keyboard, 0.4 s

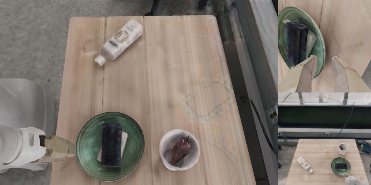R -194 651 148, 55 83 12, -80 56 -20, 46. Camera 731, 0 89 45, 100 0 0

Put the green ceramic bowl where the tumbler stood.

> d23 f34 w5 x5
